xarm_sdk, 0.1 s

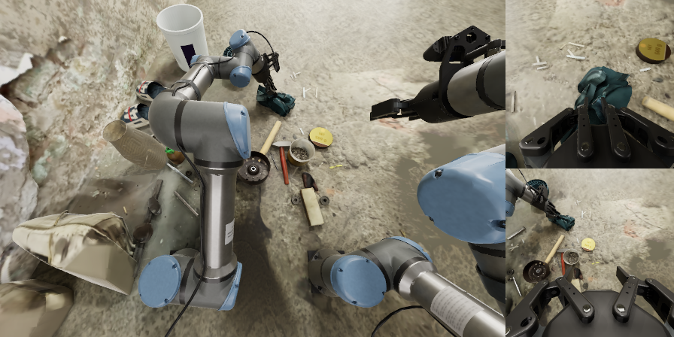R 376 -323 401, 45 -3 -89, -2 -100 2, 88. L 798 -91 74, 5 -53 -85, -100 -9 -1, 28. Camera 77 14 769, 40 0 -92, 0 -100 0
right.set_servo_cartesian([375.6, -323.3, 400.9, 178.7, -27.0, -0.4])
right.set_gripper_position(850)
left.set_servo_cartesian([798.0, -91.1, 73.7, -179.4, -32.1, -85.3])
left.set_gripper_position(272)

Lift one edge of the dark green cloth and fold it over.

left.set_servo_cartesian([797.9, -92.2, 65.7, -180.0, -31.8, -85.0])
left.set_gripper_position(4)
